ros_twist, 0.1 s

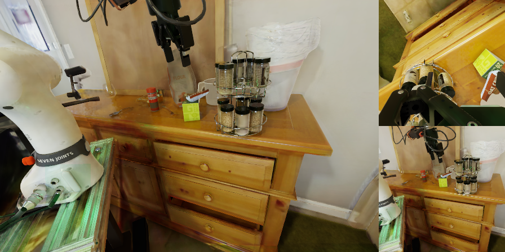R 364 -47 255, 16 14 -98, -26 96 9, 81. Camera 246 -497 300, 25 85 -46, 94 -33 -10

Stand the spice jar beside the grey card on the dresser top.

twist: {linear: {x: 0.176, y: -0.060, z: 0.055}, angular: {x: 0.03, y: -0.34, z: 0.61}}
gripper: {position: 0.074}
